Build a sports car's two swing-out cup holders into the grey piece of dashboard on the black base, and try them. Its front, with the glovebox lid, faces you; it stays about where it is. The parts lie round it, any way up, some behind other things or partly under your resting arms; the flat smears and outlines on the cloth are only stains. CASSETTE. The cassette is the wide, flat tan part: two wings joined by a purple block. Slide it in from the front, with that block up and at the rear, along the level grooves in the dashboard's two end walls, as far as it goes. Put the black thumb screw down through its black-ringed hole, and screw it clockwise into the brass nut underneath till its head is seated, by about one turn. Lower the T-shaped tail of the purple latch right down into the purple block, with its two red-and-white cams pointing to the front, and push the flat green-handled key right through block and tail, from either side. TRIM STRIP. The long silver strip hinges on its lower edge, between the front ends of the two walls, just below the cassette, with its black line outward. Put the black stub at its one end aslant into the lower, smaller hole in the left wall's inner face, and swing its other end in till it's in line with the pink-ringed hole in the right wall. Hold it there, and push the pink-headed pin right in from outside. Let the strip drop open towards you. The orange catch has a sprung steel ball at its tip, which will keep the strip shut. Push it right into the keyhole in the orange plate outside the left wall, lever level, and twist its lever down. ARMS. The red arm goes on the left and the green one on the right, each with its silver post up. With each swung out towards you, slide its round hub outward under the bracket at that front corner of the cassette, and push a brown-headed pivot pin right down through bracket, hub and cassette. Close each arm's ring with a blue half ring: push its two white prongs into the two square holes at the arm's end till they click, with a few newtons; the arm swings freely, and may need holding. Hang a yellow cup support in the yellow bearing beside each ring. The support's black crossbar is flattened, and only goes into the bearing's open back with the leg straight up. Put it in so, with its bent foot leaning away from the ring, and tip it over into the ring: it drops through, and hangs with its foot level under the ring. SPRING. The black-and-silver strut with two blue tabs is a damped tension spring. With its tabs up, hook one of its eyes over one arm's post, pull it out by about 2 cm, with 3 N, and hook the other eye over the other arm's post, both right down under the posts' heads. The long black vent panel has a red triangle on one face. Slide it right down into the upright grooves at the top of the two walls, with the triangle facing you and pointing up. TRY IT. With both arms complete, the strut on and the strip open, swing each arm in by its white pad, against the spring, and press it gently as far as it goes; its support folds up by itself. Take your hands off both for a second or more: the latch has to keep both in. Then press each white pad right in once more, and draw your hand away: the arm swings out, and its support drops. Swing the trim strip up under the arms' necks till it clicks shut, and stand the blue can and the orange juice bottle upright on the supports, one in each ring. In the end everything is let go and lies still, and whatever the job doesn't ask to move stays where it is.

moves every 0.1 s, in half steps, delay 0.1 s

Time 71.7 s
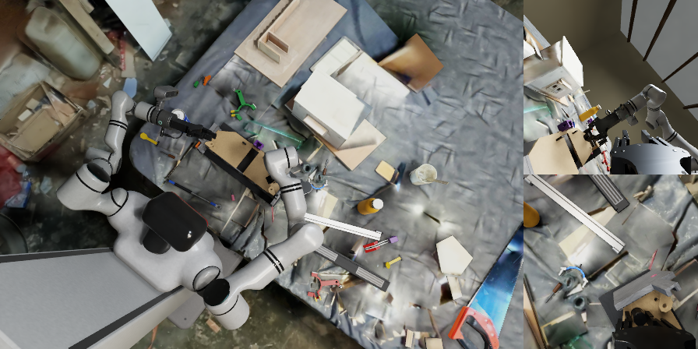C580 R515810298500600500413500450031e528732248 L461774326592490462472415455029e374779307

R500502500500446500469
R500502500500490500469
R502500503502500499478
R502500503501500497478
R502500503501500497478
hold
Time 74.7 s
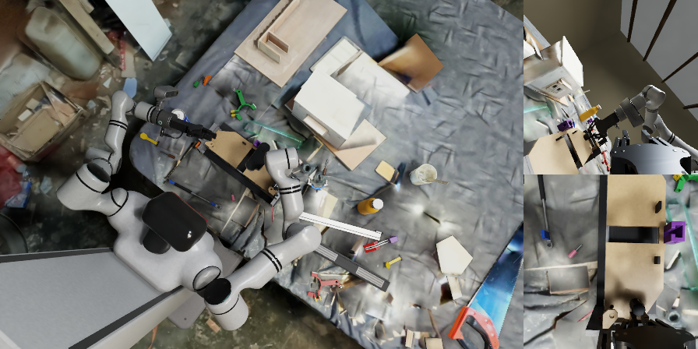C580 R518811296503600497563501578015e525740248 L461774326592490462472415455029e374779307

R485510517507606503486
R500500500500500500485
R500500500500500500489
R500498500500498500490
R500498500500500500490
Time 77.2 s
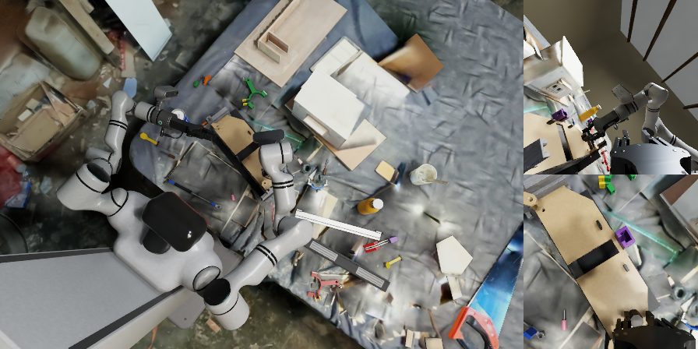C580 R512811302501600500599499515034e520743253 L461774326592490462472415455029e374779307

R494502494
R494502494
R493502493
R493502493
R494502494
R494502494
R493502493
R493502493
R489502490497496502500
R485504488497492502500
R488504489498492504495
R492504491498496504495
R495502492497500502490
R493502493497500502490
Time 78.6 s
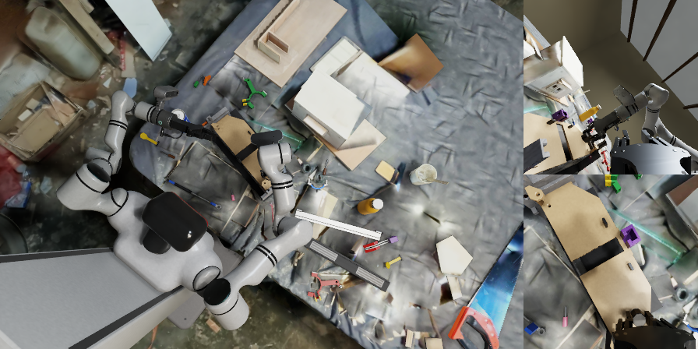C580 R511811302500600500598500519028e520744252 L461774326592490462472415455029e374779307

R493502493497500502490
R495502492497500502490
R495502492498500504495
R495502492498500504495
R493502493497500502495
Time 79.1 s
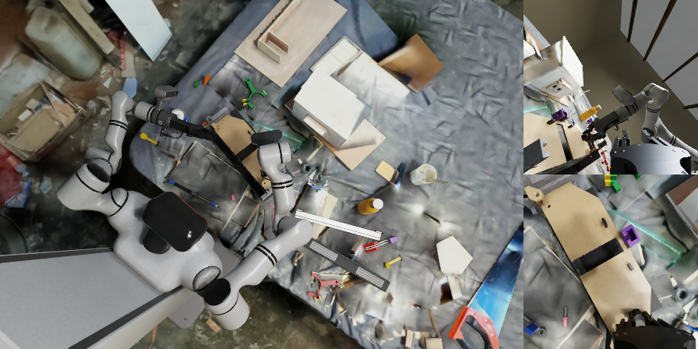C580 R511811302500600500598500519022e519744253 L461774326592490462472415455029e374779307

R493502493497500502505
R495502492
R495502492
R495502492
R495502492
R495502492
R493502493
R494502494
R496502493
R496502493
R494502494
R494502494
R496502493498528501500
R496502493498558501500
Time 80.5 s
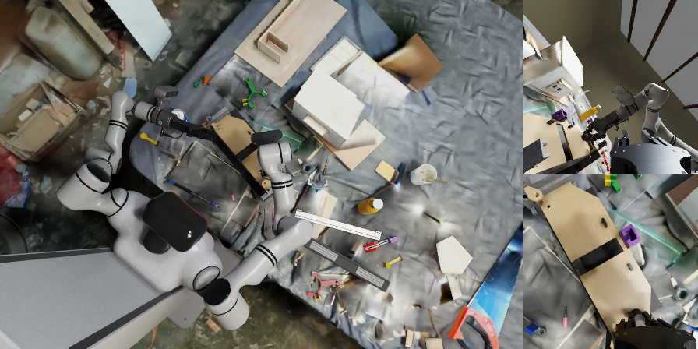C580 R511811302500600500599500514023e519744253 L461774326592490462472415455029e374779307

R494502494498566501500
R494504494498568501505
R495504496498536501500
R496502498498506501500
R496502498
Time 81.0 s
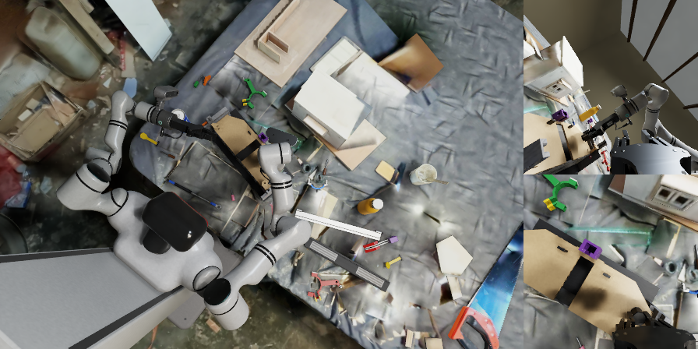C580 R511811301500600499594500467023e518745253 L461774326592490462472415455029e374779307

R496502498
R496502498
R496502498
R496502498
R496502498
R496502498
R496502498
R496502498
R496502498
R496502498
R496502498501500502514
R496502498501500502509
R498500501500500500505
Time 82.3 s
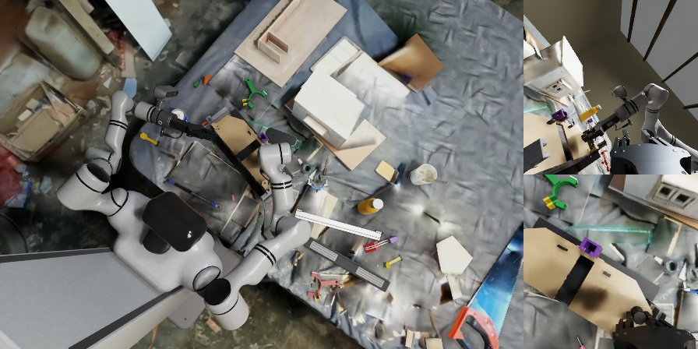C580 R511811301499600499594500467030e518746253 L461774326592490462472415455029e374779307

R500498504
R502498503
R502500503
R502500503
R502500503
R504498502
R502498503
R502498503
R504500502
R504500502
R502498503
R502498503
R504498502
R504500502
R502500503
R502498503
R504474502
R504448502
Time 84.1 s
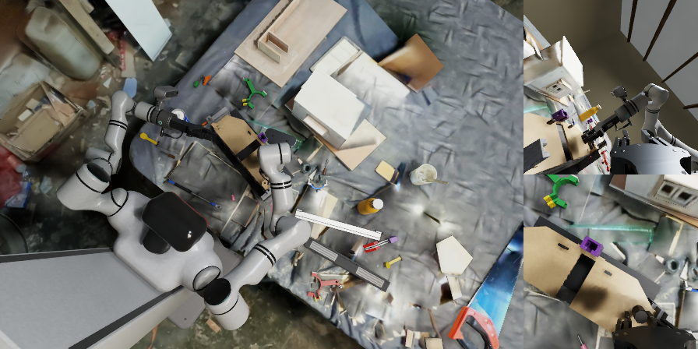C580 R510811300499600498594500467032e518746253 L461774326592490462472415455029e374778307

R512454500502514499500 L507510515505498516478
R516472492502528499500 L511522529512496530478
R519484485502534499500 L511526536518496536487
R522488486502536499500e524488482 L511528536519498538500
R522496486499536498500e526486481 L509526537518498536500
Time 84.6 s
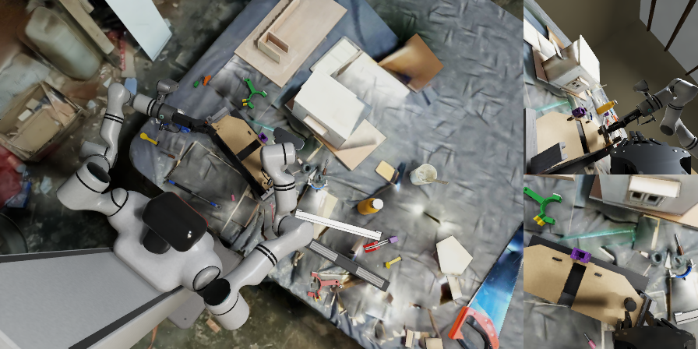C580 R512803298499600499586500448032e520743252 L463778332593512464491415448006e372775312

R523498488502536499500 L509526537518498536500
R520502487502536499494 L511526536518496536500
R521504484500536500494 L511524536518496536500
R516502492502520499500 L509526537519498538500
R509498499e515484490 L510524538519498538500
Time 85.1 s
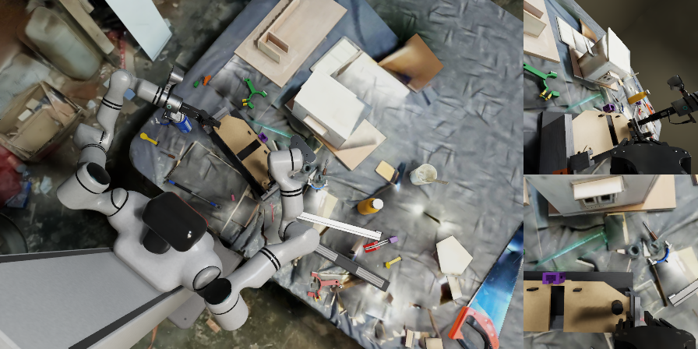C580 R516804294498600498565500424027e524742249 L466785341584547471520425437006e372766323

R504498502e515478493 L510522538518498536500
R505496504 L510522538518498536500
R505496504 L510522538518498536500
R502496503 L511520536518500536500
R502496503 L511520536518500536500
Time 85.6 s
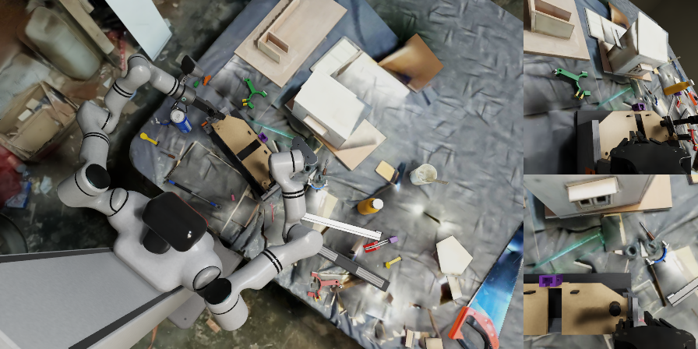C580 R517804294499600499564500423027e526740247 L468792350563575482544446428006e380754335

R502498503e508482497 L512520537518498536500
R502498503e510478496 L512520537518498536500
R505494504 L513518535518498536500
R505496504 L510506520510500520500
R502498503 L510506515508502516500
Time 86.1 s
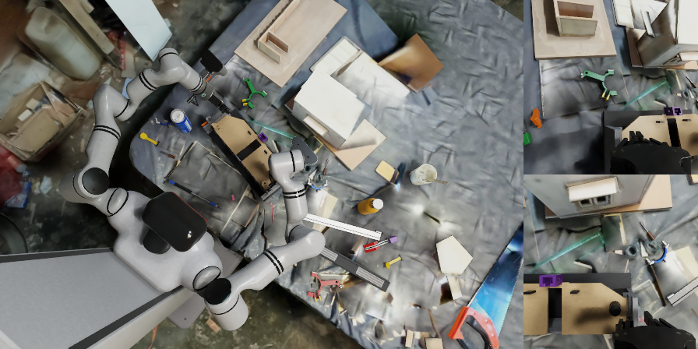C580 R517804294499600499564500423027e527738246 L470798359537593495558473424006e397741341

R502498503 L504516521510498522500
R502498503 L512510519511500521500
R502498503e506484498 L508504509508500512500
R502498503e506482498 L505504508505500508500
R505494504 L502508511505500511500
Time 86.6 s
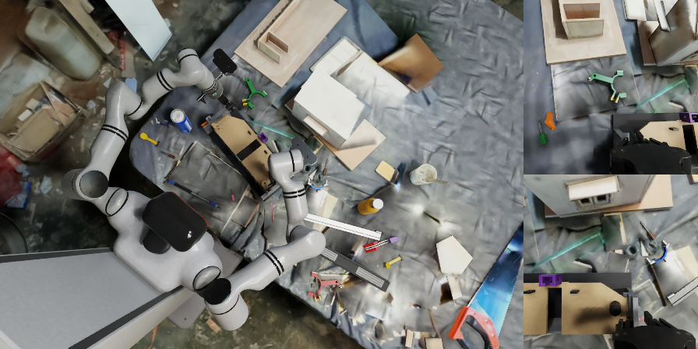C580 R517804294499600499564500423027e528737246 L471801363523597502562487423006e408736339

R504496502 L506506510506500513500
R502498503 L508506509506500513500
R502498503 L506506510506500513500
R502498503 L506506510505500511500
L507502503503502505500
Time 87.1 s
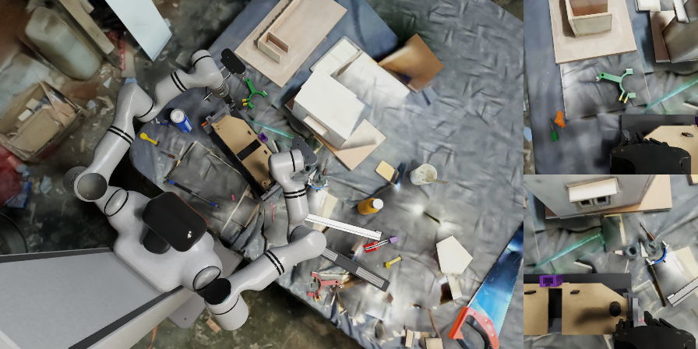C580 R517804294499600499564500423027e528736246 L472803367511599506564498423006e417732337

L504500500
hold
hold
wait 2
R504514502 L497516499
R508524505501502497500 L496528498
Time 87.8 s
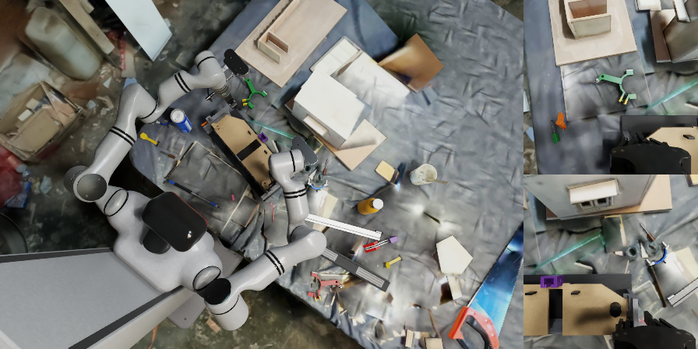C580 R517804294499600500564500423027e528736246 L472803367510599507563499423006e419731335

R507522503 L496524498
R501518502 L499518498
R500518500 L499518498
R499516498 L496520498
R499514498 L497516499
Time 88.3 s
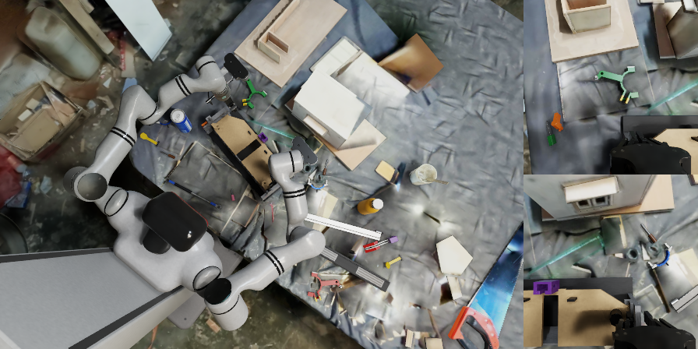C580 R519808295500600500563500423027e528738246 L472809366510599507563499423006e418734335

R499512498 L499510498
R499508498498500501473 L498510497
R499504498500500500473 L495512496
R499502498500500500486 L492512495
R499500498500500500491 L496508498
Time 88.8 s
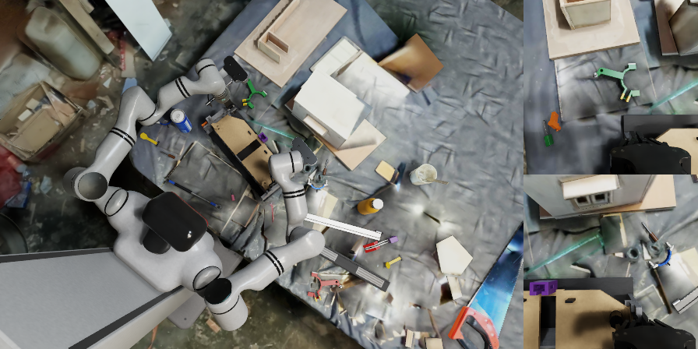C580 R519810295500600500564500423010e528739246 L471812366510599507563499423006e417736336

R499500498500500500491
R499500498500500500491
hold
R502500496 L498500497500498500500
R506500494498496501491 L494500494500496500500
R506502494 L492500491
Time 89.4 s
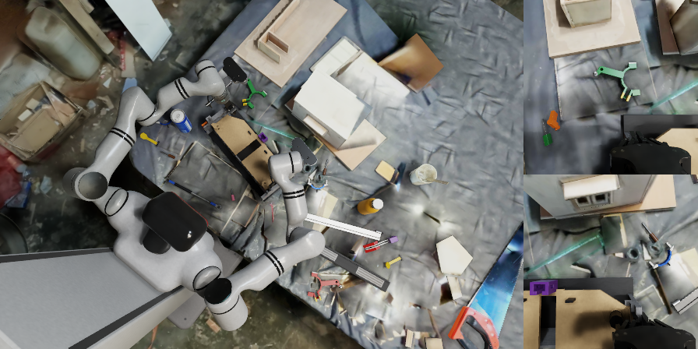C580 R519810295500600500564500423010e528739245 L471812365510599508564499423006e416738336

R507502493499496498491 L489502490499496503500
R507500493 L485502488498496504500
R509500492497496499491 L484502486497496502500
R509502492 L486504490
R507502493 L489504490
